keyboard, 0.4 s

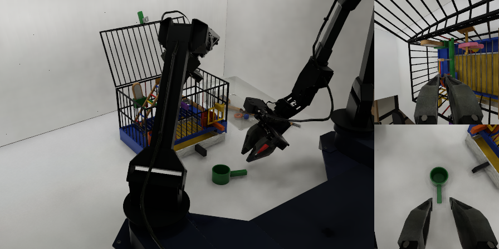R 167 595 873, -62 77 -11, -18 -1 98, 33. L -73 485 1057, -66 75 -5, 66 61 44, 6. Camera 668, 0 50 87, 100 0 0

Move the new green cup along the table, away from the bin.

R> w1 L> f12 w1 x6
